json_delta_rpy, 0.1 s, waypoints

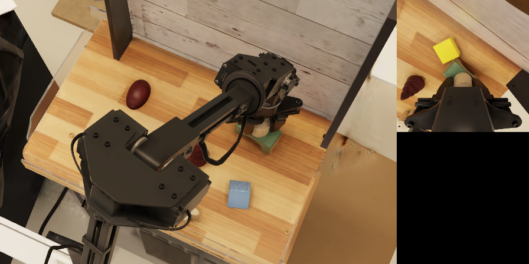R 338 -80 53, 1 -1 -100, 54 -84 1, 28. Camera 6 -137 864, 33 15 -93, 41 -91 0

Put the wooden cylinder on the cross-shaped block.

{"arm": {"position": {"x": -19.2, "y": 6.2, "z": 25.6}, "rotation": {"roll": 0.3, "pitch": 0.0, "yaw": 0.1}, "grip": 0.28}}
